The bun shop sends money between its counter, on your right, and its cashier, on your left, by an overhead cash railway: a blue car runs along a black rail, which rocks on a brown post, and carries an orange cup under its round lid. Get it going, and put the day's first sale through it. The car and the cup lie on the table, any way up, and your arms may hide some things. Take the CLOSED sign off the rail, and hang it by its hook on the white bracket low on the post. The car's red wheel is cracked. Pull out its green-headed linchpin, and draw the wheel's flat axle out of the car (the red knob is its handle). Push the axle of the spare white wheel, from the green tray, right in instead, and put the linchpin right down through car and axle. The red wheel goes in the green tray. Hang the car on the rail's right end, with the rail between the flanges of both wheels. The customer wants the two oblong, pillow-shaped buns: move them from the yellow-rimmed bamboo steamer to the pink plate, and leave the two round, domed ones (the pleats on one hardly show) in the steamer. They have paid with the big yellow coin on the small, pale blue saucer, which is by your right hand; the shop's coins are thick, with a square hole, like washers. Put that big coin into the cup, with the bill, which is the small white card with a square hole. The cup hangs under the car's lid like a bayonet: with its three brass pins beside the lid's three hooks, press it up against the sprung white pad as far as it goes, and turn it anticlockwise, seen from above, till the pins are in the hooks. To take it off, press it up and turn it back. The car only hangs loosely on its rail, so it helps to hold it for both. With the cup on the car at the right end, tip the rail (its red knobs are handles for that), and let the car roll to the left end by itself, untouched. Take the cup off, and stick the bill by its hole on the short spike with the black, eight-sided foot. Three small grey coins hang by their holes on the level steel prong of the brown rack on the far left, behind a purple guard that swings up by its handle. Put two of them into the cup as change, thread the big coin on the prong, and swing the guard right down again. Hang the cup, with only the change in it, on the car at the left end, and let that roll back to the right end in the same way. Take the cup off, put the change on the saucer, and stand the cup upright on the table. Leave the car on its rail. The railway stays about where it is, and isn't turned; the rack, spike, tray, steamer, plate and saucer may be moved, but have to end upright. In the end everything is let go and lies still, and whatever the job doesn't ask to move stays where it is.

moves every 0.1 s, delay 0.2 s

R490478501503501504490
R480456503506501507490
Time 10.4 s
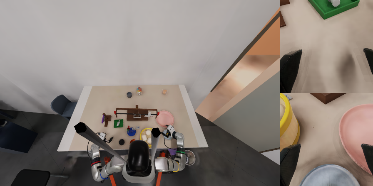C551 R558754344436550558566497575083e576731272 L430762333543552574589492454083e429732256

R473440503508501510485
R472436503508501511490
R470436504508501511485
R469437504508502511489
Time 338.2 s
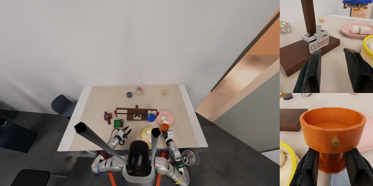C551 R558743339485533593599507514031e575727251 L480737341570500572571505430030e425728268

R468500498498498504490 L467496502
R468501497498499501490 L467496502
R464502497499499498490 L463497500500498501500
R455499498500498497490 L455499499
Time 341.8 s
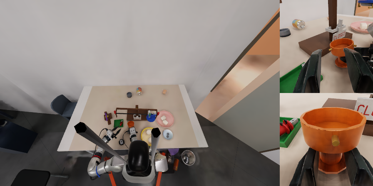C551 R480761353476529593597500525032e533747289 L457736341568501573573505432030e422722264

R489502495503496500490
R490502494502496499540
R490501494501496499540
R490499494501496499534
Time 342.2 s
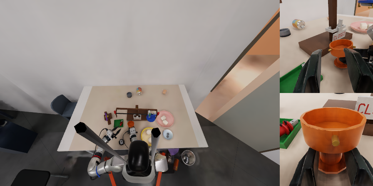C551 R480762354475526593597501525037e533747288 L457736341568501573573505432030e422722264

R489495495502497500514
R489495495502497500500
R489494495502497500500
R492495496503497500500
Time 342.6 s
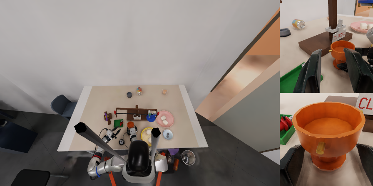C551 R479763353475527593597501526071e533747288 L457736341568501573573505432030e422722264

R495495498502498500500
R497496499
R498497500
hold
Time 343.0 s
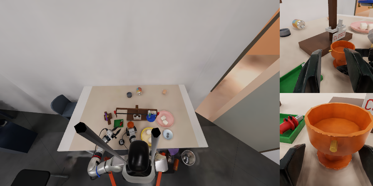C551 R477762352473526593596500528071e532747288 L457736341568501573573505432030e422722264

hold
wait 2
R504497488
R507494478
R509492473
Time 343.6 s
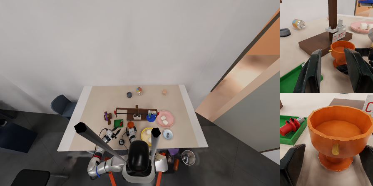C551 R477762351472526593596500529071e533747287 L457736341568501573573505432030e422722264

R505493482
R506485479
R509478473
R507483478
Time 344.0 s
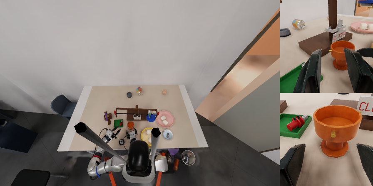C551 R479758344472525593596500529071e536749284 L457736341568501573573505432030e422722264

R502492489
R501502497
R501504498
R501504498
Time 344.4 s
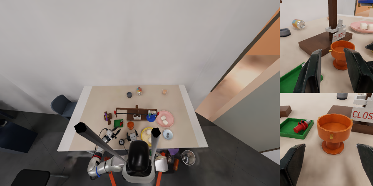C551 R481753339472524593596500529071e538749283 L457736341568501573573505432030e422722264

R501504498
R501503498
R501502499
hold
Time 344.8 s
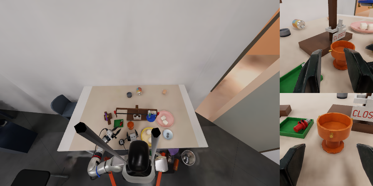C551 R481753339472525593596500529071e538749283 L457736341568501573573505432030e422722264

hold
hold
hold
hold
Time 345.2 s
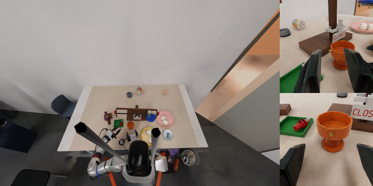C551 R481754338472525593596500529071e538749282 L457736341568501573573505432030e422722264

hold
hold
hold
hold
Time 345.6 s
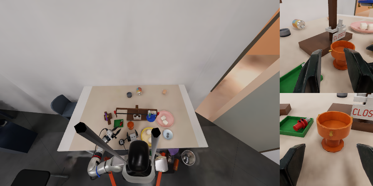C551 R481754338472525593596500529071e538749282 L457736341568501573573505432030e422722264

hold
hold
hold
hold
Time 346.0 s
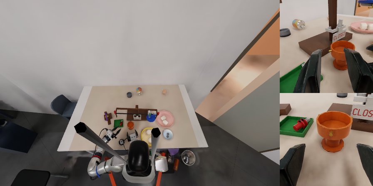C551 R481754338472525593596500529071e538749282 L457736341568501573573505432030e422722264

done
